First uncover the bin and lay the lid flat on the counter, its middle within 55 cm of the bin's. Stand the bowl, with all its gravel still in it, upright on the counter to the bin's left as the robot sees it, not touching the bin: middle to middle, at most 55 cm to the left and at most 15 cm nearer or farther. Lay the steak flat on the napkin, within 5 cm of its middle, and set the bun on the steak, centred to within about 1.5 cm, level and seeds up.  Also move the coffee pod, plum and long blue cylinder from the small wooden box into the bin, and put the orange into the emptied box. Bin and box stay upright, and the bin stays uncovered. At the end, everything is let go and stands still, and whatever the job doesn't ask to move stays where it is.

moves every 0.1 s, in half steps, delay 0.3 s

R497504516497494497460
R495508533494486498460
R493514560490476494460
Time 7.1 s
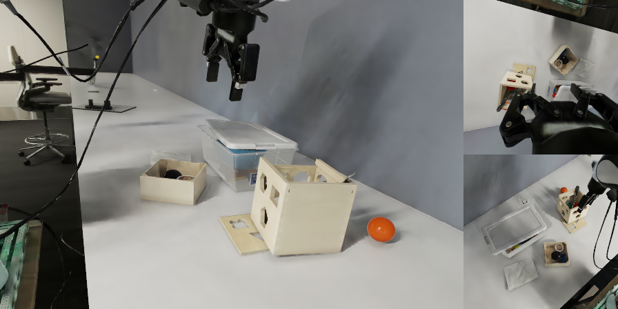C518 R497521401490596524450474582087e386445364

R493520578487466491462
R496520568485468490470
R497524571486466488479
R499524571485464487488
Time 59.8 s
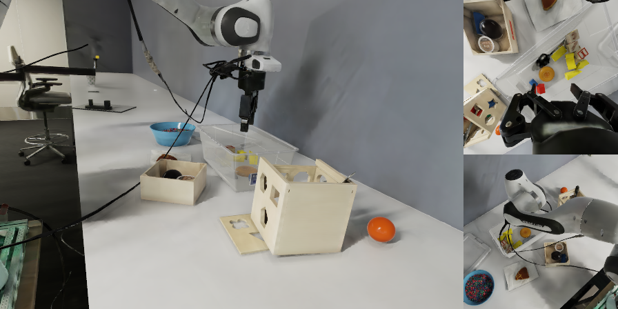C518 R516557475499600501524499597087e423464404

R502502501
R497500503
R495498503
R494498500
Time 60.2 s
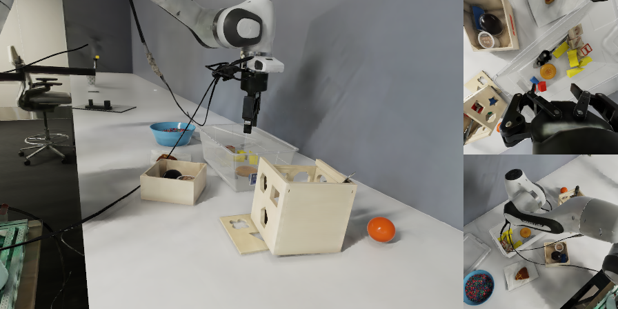C518 R518558474500600499524500597087e424465405

R496498499
R495498496
R495498496
R497498497
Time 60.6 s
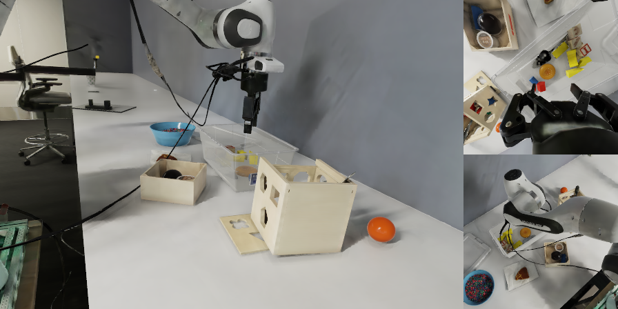C518 R518558474500600500524500597087e424465405

R497498497
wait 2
R497516500
R497534500
R496564499
R496590499
R500594500
R502600501
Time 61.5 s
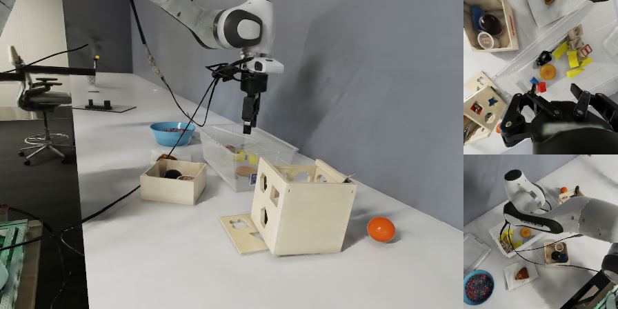C518 R518558474499600499524501597087e424466405

R503594503
R502586504
R502572504505500497500
R502562504505500497500
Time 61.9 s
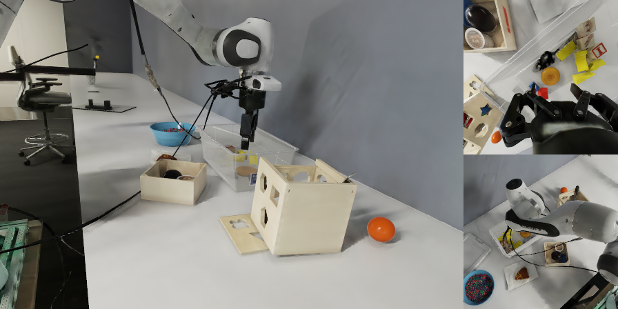C518 R517571473498600498523503597087e426468407

R502550504505500497500
R502542504507500498500
R500536506507500498500
R500534506507500498500
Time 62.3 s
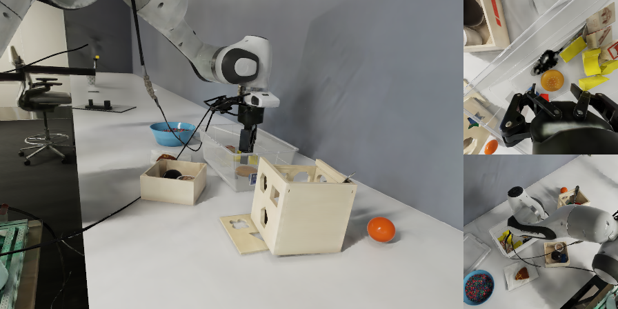C518 R517581473499600497523503597087e428471409

R500532506506500500500
R500532506506500500500
R502532507507500498500
R502526507507502498500
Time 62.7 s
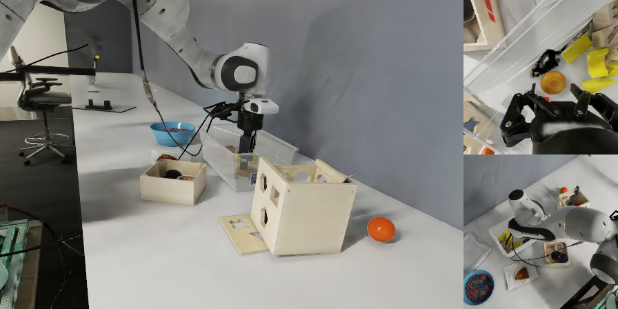C518 R517585473499600497523503597087e429472410

R502520507507502498500
R500516506507502498500
R500512506507502498500
R500512506507502498500
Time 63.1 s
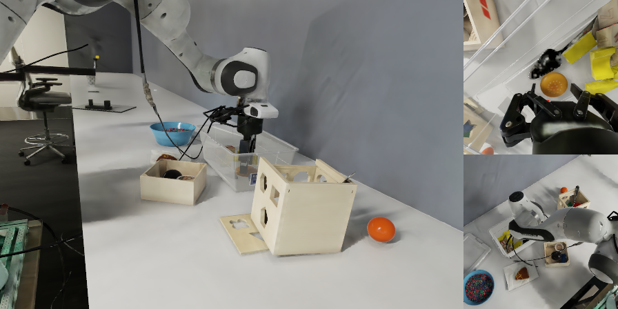C518 R517588473499600497523503597087e429473410

R499510502
R500506500
hold
hold
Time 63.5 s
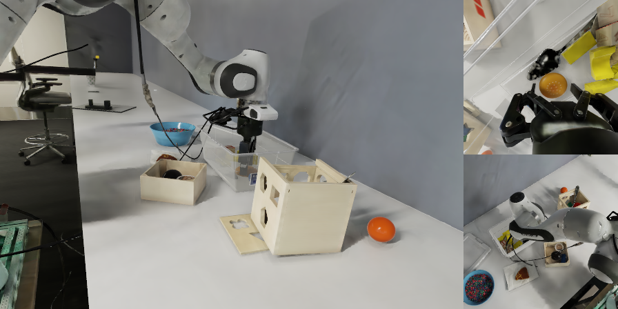C518 R517589474500600498524502597087e430474411

hold
R500496497
R500496497
R500496497
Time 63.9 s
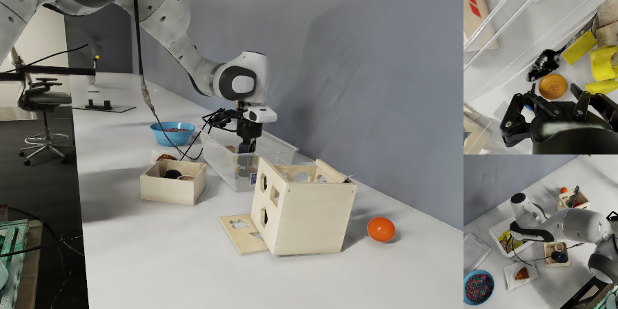C518 R517590474500600500525500597087e430474411

R500496497
hold
hold
hold
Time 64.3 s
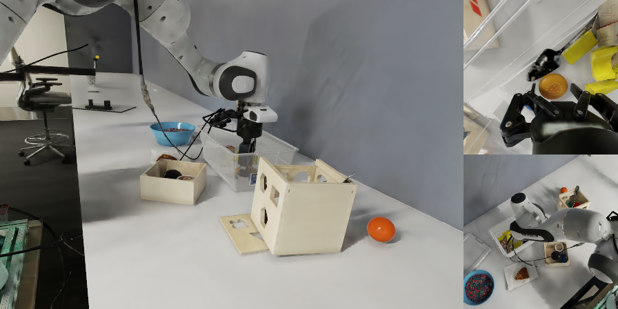C518 R517590474500600500524500597087e430474411

hold
hold
hold
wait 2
R496502499
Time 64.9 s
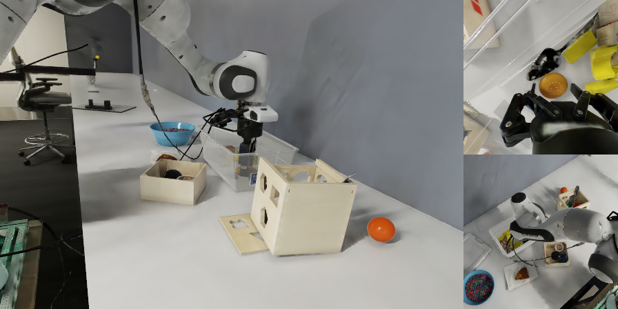C518 R518590474500600500524500597087e430474410

R496502499499500502460
R498500499499500502460
R498498499499500502460
R500498500499500502460
R498498499499500502460
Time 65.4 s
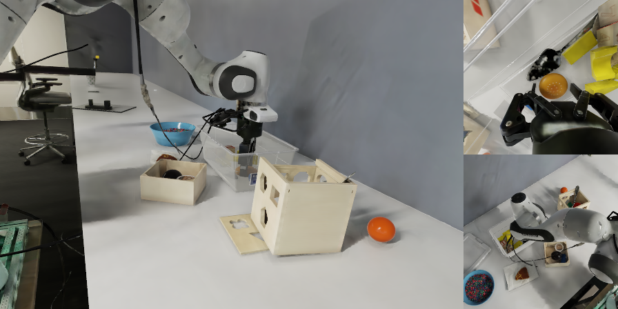C518 R517590474500600500524500597081e429473410

R500498500499500502460
R500478500500500500460
R502458501
R502416501
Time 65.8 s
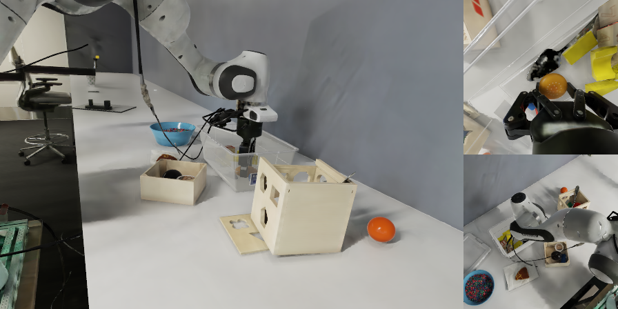C518 R517590474500600500524500597070e429473410

R502380501
R497352503
R493340505
R460358513
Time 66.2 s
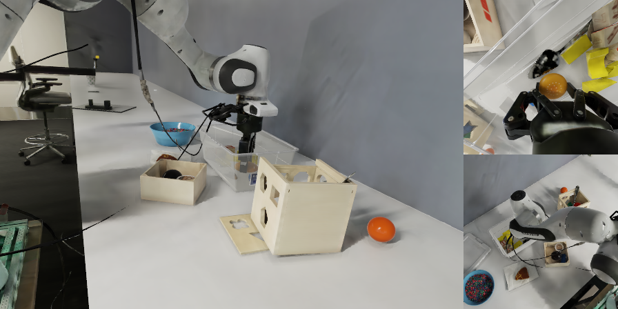C518 R517586473500600500524500597070e428472410

R429384521
R410430525
R402470524494504498490
R403496517493504496490
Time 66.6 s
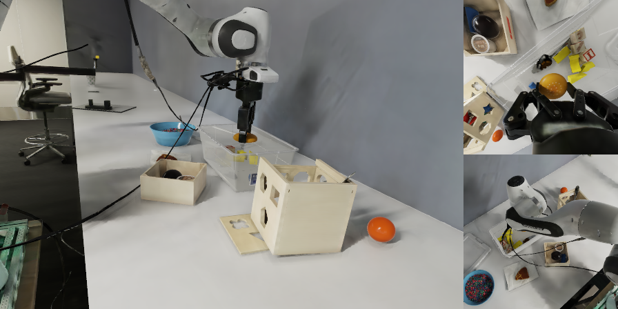C518 R513561475498600502523499597070e422464404

R429506505494504495490
R432506505495506493490
R433504510498506493490
R423502518499506492490
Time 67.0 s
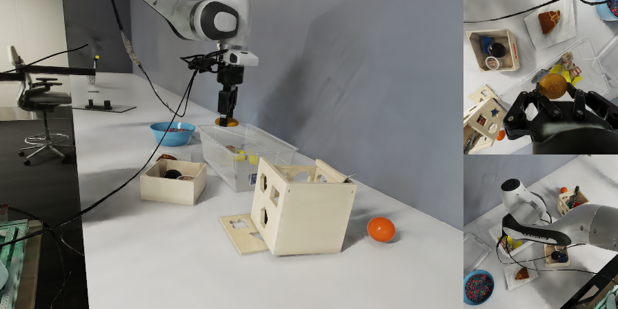C518 R500554480497600502522499598070e415459402

R439500516499506492490
R435500517499504492490
R433500519501504490490
R426500521501506490490
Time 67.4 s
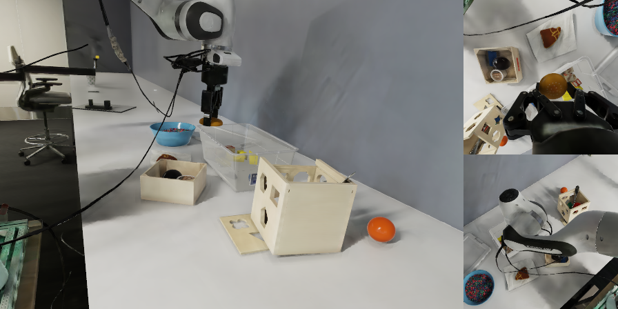C518 R487555482496600500522501598070e410456399

R442500518501506490490
R439504519501506490490
R435508520501504490490
R428514522501504490490
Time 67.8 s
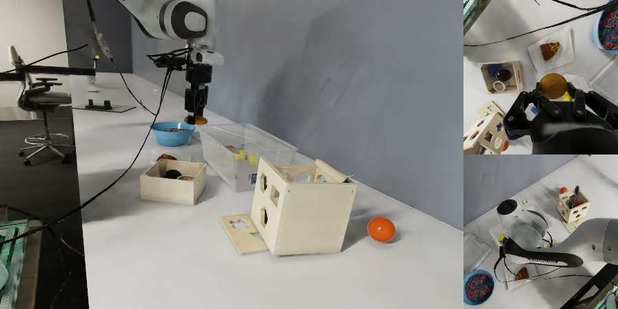C518 R475555485495600500522501598070e405453397

R443512520501504490490
R452530519501506490490
R460550516501506490490
R460568516501506490490
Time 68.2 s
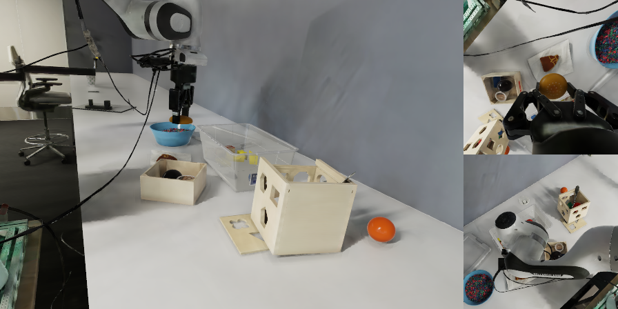C518 R464556488495600499522502598070e402452395

R473556513501504490490
R485566514501504490490
R500576516501504490490
R508584515501504490490
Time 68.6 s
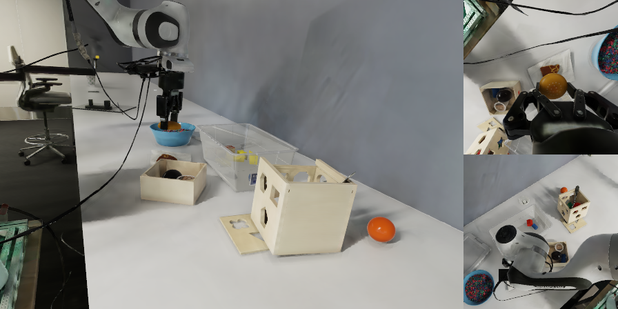C518 R455562489495600499523502597070e400451395

R512582516501504490490
R511574518502504491490
R511562520502504491490
R510550519501504493490
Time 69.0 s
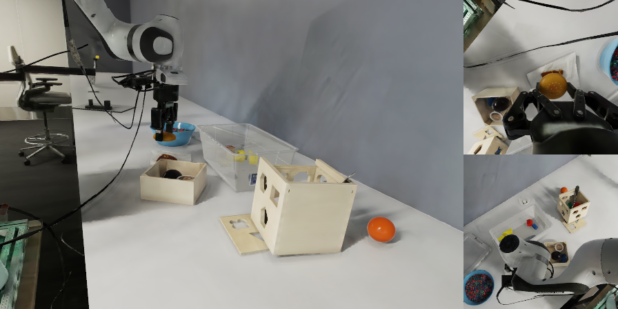C518 R453570489496600499523502597070e400452397

R510540519501504493490
R510534519501502493490
R510530519504502493490
R510530519504502493490
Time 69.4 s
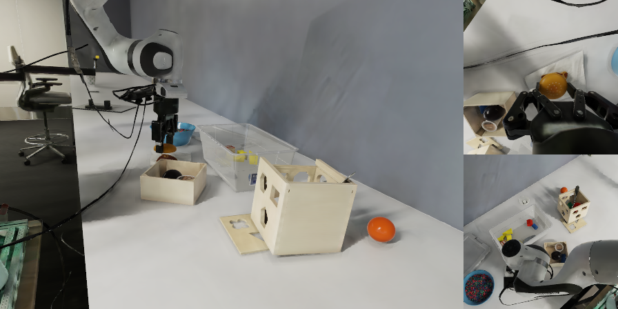C518 R453579489497600499523502597070e402454401

R508530518502502494490
R508530518502502494490
R508524518502502494490
R510518519502502494490
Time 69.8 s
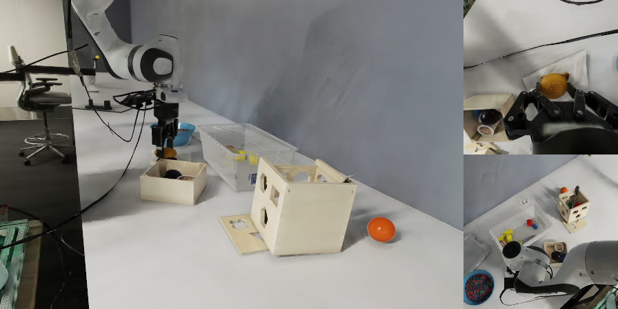C518 R453583489497600499523502597070e403455403

R508514518502502494490
R509510521502502494490
R509510521502502494490
R509510521502502494490
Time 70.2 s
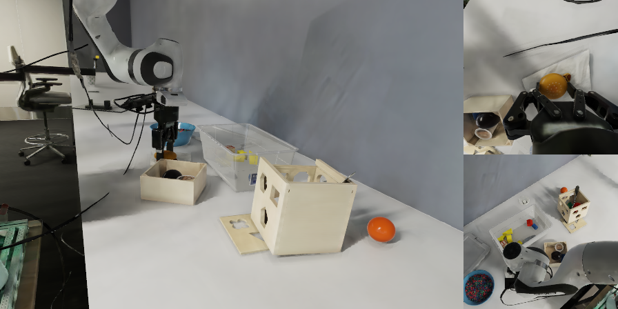C518 R453585489497600498523502597070e404456404

R508510515502502494490
R509508511
R509504505
R509500502
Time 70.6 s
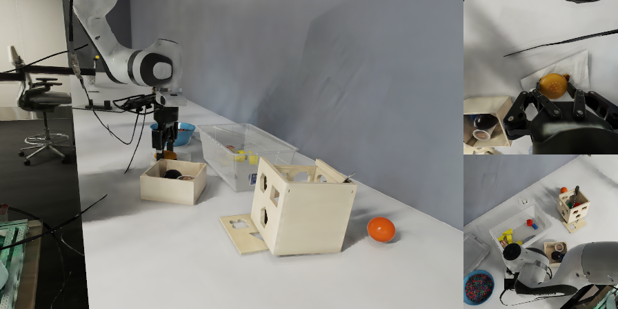C518 R453586490498600499523501597070e404456404

R506498502
hold
hold
hold
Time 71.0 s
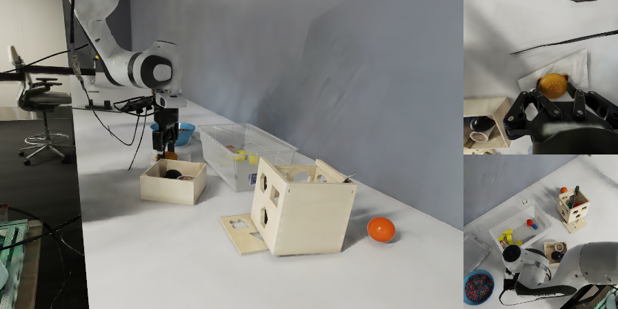C518 R454587491500600500524500597070e404456405

hold
hold
hold
hold
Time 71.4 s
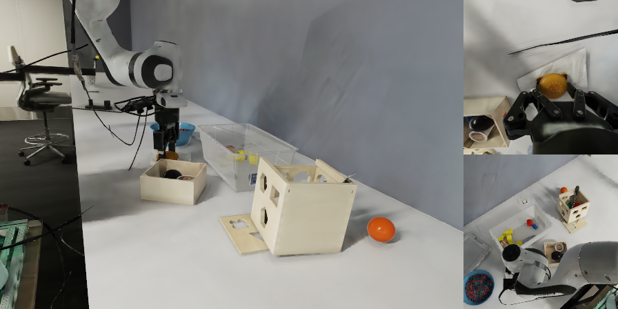C518 R454587492500600500524500597070e405456405

R498498499499500502514
R498498499499500502513
R497498497499500502513
R498498496499500502509
R498480496
R498458496
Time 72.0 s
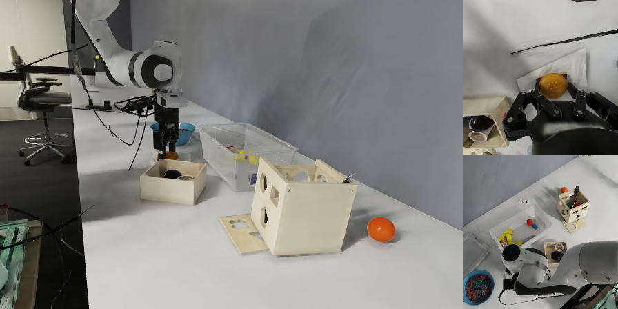C518 R454587492500600500524500597078e405456405

R506422478497510500500
R510390458496518499500
R518392431494528498500
R523408409493534496500
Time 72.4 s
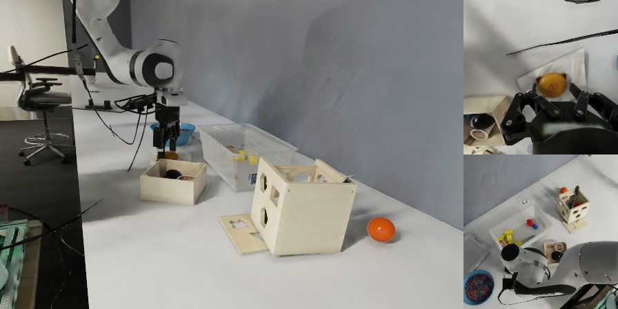C518 R454586492499600500524501597083e405456405

R520436409493532496500
R518464399491534498500
R515480394490538499500
R510490406493534499500
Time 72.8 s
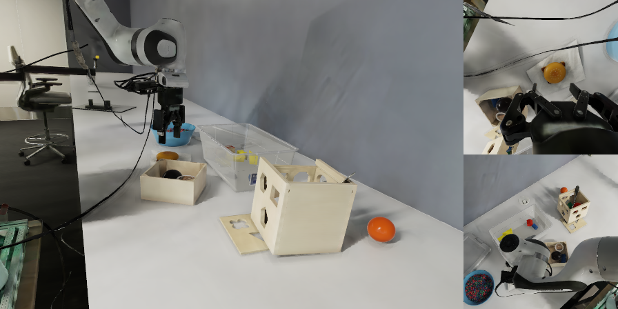C518 R458571485500600496537504593083e401452397

R512488404493534499500
R511486401492536501500
R509484410493532502500
R510484406493534502500
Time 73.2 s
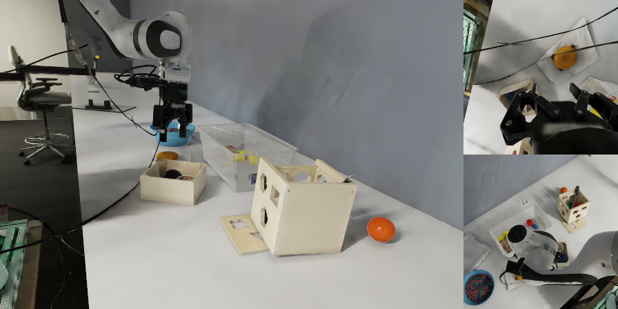C518 R462568473499600491553508584083e400450391

R513484403493538502500
R508486412494534500500
R507486413494532500500
R504486419496530502500
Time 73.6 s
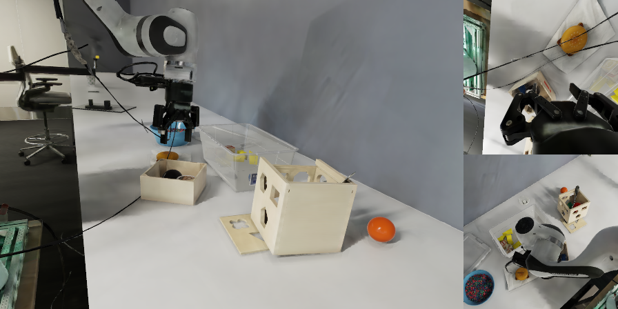C518 R466567462496599486567513573083e399449387

R503486423496528502500
R501488435497524503500
R499490443497520503500
R495492454499516502500
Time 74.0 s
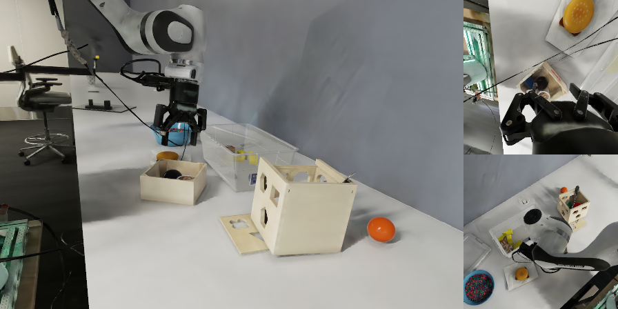C518 R469565452494598483577516562083e399448384

R493494459499514502500
R490494465500512500500
R490494465500510500500
R491494468502510501500
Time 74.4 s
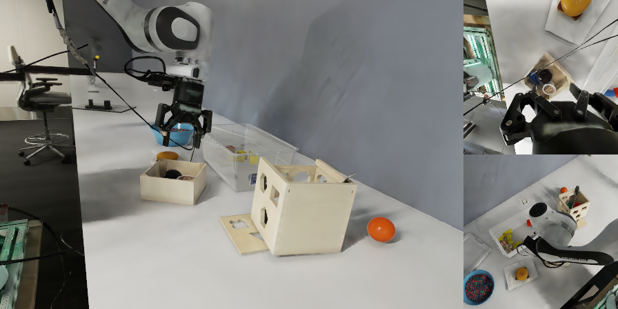C518 R472564444490598482584518551083e399447382

R492494467502508501500
R491494468502508501500
R490496475
R486496483
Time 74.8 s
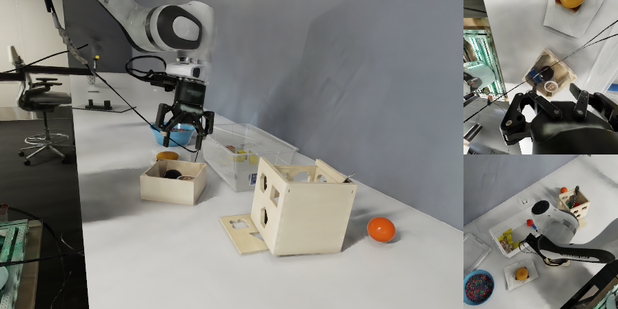C518 R472564441489598481586519547083e399447381

R485496487
R484496488
R484496488
R485496490
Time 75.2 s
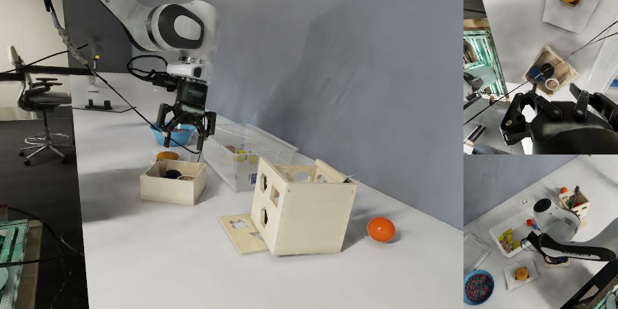C518 R473563439488597481588519544083e398447380

R488496492
R494498498
hold
R502502504
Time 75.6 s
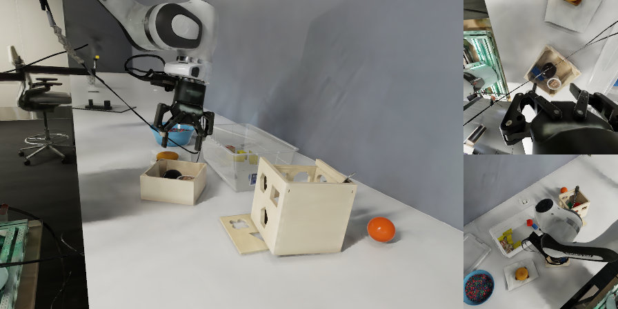C518 R472563437488597481588519544083e397447379

R503504505
R503504505
R503504505
R505504504
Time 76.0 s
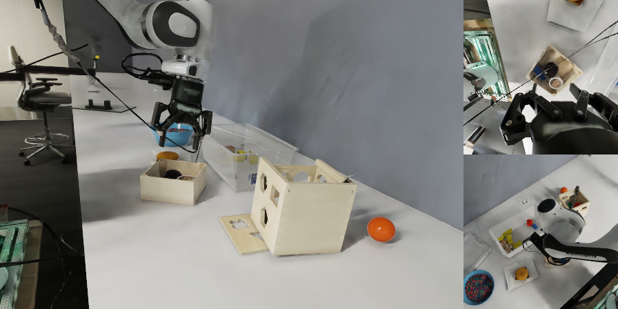C518 R471562436488598482588519544083e396446377

R505504504
R505504504
R505504504
R503504503
R503504503
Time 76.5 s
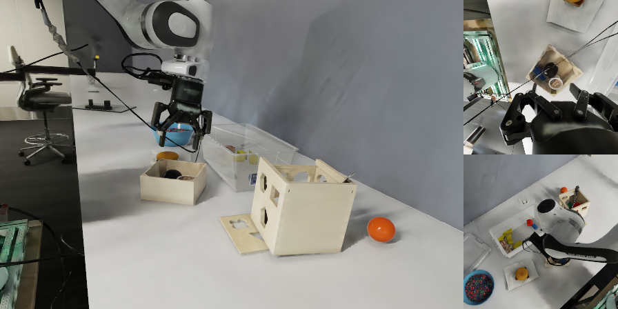C518 R471562437488598482588519544083e396446377

R502504501
hold
hold
hold
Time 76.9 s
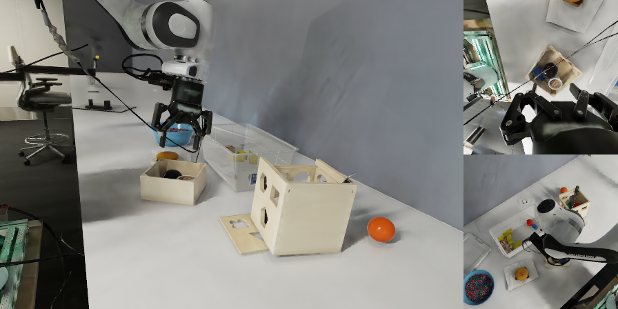C518 R471563437488598482588519544083e396447378

hold
hold
R495512506500502500490
R490528512503502500490
R481554513503504500491
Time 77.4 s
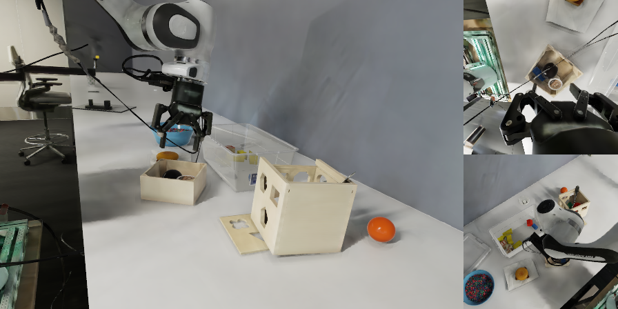C518 R471563437488598482588519544083e397447378

R475572510
R472576505501506498500
R476562503
R479550500
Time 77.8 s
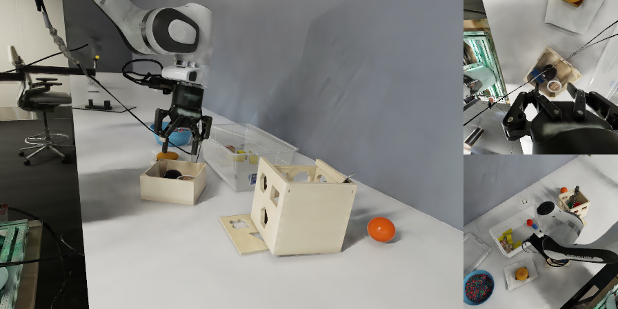C518 R471567438489598483588518544073e398447379

R482540500
R484534500
R486528498
R486526498
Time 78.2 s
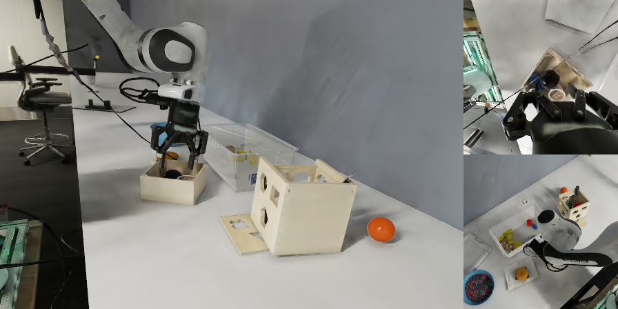C518 R469576438489598483588518544073e400448382

R486524498
R486522498
R487522497
R489518498
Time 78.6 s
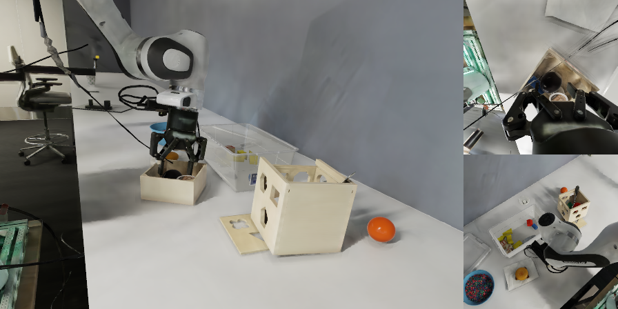C518 R468580438489598483588517543073e401448383

R490514499
R490508499
R490506499
R490504499
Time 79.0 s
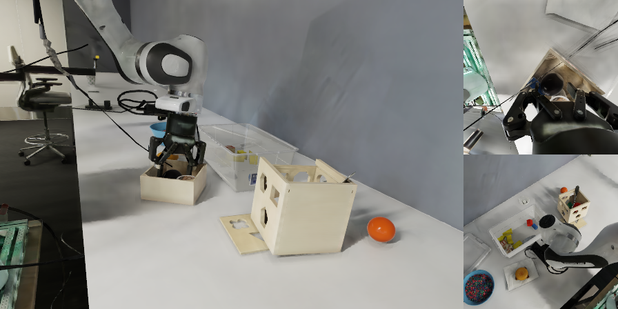C518 R468583437489598483588517543073e401448384

R490504499
R492502501
R493500499
R494498500
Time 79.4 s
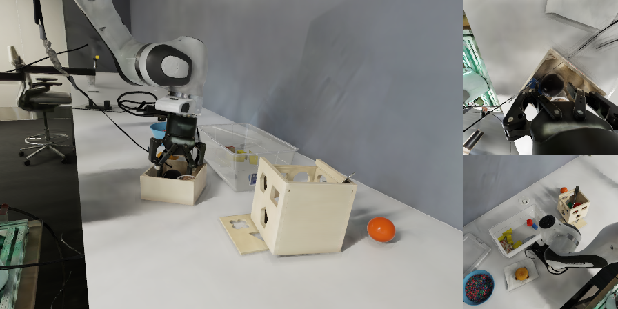C518 R468584437489598483589517543073e402449385

hold
hold
hold
hold
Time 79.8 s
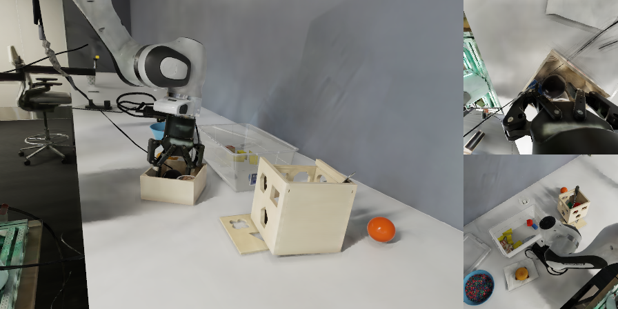C518 R467584438489598483589517542073e402449385

hold
hold
hold
hold
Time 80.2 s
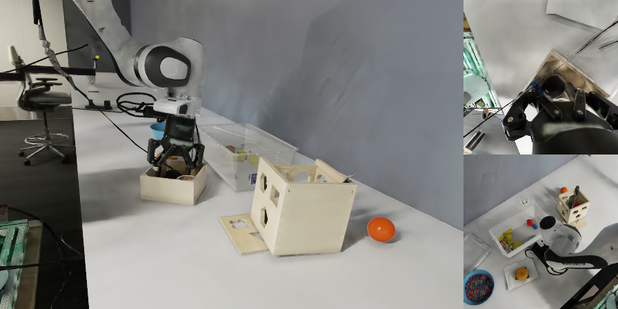C518 R467584437489598483589517542073e402449385

hold
hold
hold
hold
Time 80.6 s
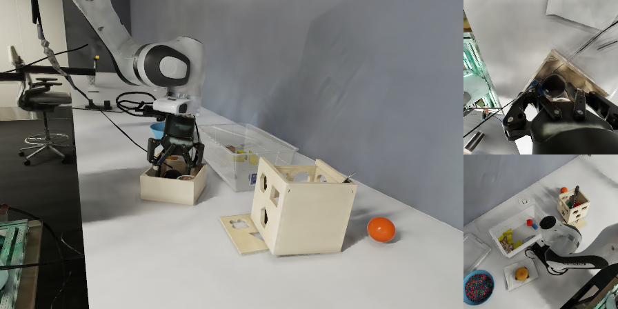C518 R467584437489598484589517542073e401448384

R500500500500498500460
R500500500500498500460
R500500500500498500460
R502500501500500500460
R500500500500500500460
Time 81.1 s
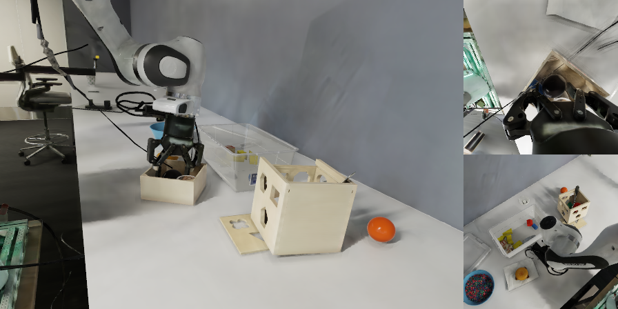C518 R467584437489598484589517542066e401448384

R500500500500500500460
R495482503500500500460
R489464509
R488422508
